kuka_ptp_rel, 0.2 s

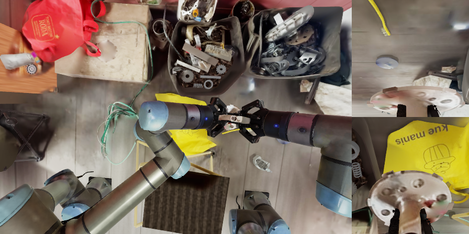R joints 91 -86 91 -97 -55 -88, 519 -170 339, -1 58 -81, -100 0 0, 23. L joints 40 -60 80 -158 -123 26, 519 -157 316, 0 -82 -58, 100 0 0, 22. Camera 560 18 864, -10 3 -99, 8 -100 -3

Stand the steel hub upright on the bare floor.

R: PTP_REL {A1 0.09, A2 0.01, A3 -0.02, A4 -0.01, A5 0.00, A6 0.05}
R: GRIP(0.3)
L: PTP_REL {A1 0.09, A2 -0.09, A3 -0.03, A4 0.18, A5 -0.12, A6 0.12}
L: GRIP(55.4)
